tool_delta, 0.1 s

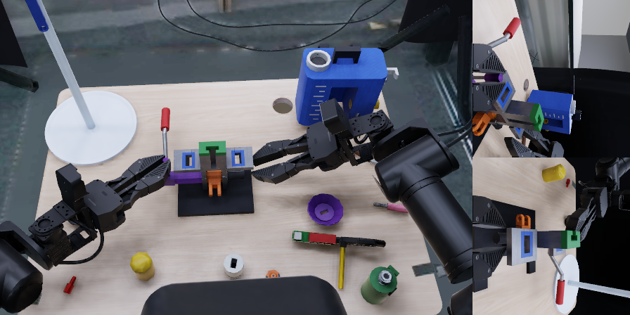R 45 834 505, -88 47 -5, -5 0 100, 26. L -147 805 493, 67 18 72, 74 -9 -67, 12. Camera 906, 0 84 54, 100 0 0

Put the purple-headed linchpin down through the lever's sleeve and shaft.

R500500500500500500502 L501498501500500500488
